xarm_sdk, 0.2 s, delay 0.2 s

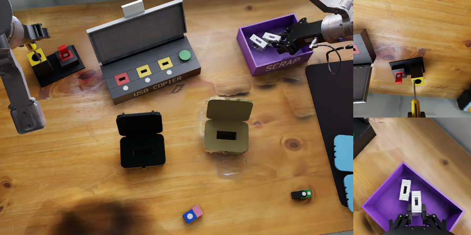R 599 -249 40, 35 50 -79, 81 -58 -1, 17. L 538 277 181, 46 12 -88, -26 97 0, 16. Camera 125 14 812, 36 -2 -93, -5 -100 0
right.set_servo_cartesian([599.3, -249.4, 40.4, -179.3, -37.6, 54.0])
right.set_gripper_position(200)
left.set_servo_cartesian([538.1, 277.4, 180.9, -180.0, 28.1, -165.0])
left.set_gripper_position(188)

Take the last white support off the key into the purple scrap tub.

right.set_servo_cartesian([599.5, -250.0, 40.3, -179.3, -37.6, 53.8])
right.set_gripper_position(12)
left.set_servo_cartesian([549.3, 289.0, 172.6, -179.9, 27.8, -159.1])
left.set_gripper_position(0)
